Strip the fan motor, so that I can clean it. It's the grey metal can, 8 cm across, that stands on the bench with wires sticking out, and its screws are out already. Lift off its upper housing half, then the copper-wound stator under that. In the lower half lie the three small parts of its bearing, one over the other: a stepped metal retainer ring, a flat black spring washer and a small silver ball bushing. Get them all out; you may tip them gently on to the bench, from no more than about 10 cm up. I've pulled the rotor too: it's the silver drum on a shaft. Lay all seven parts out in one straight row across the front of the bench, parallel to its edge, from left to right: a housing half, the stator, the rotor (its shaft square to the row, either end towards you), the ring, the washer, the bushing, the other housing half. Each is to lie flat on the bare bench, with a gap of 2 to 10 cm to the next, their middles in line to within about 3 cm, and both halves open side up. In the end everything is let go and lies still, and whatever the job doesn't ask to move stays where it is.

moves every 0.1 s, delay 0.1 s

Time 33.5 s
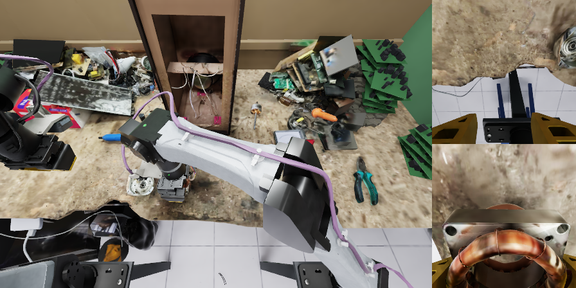C558 R472627294502600499504500600067 L406596292501600501600499501037

R496508504502496500490
R496510504502497500490
R498512503
R499513502
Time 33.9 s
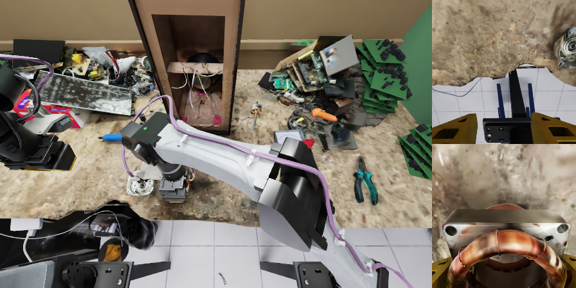C558 R471629295501600500501500600067 L406596292501600501600499501037

R499510502
R499508502
R499505502
R499504502
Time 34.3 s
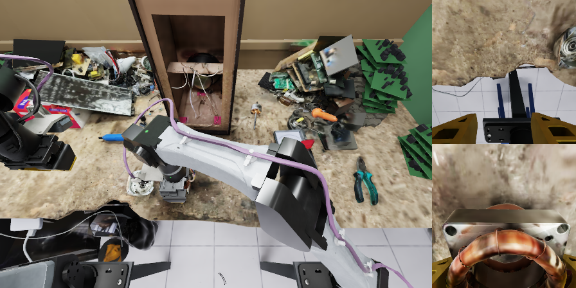C558 R471631295501600500500500600067 L406596292501600501600499501037

R500505501
R500504501
R500504502
R500504502
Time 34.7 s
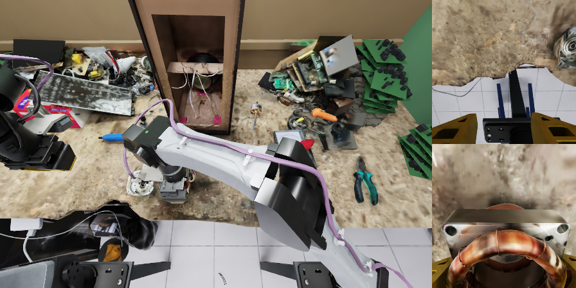C558 R471631295501600500500500600067 L406596292501600501600499501037

R499503502
R499501502
R498501502
R499501501501500500528
